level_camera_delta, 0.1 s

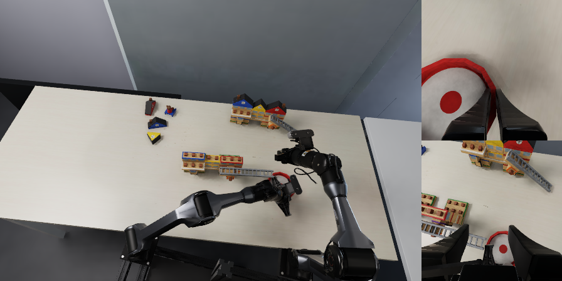R 308 809 435, -19 78 59, 98 14 14, 55. L 355 1022 335, 59 80 14, 23 1 -97, 7. Camera 1056, 2 86 51, 100 -3 0

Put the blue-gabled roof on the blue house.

R500500500500500500499 L493497522493476500493
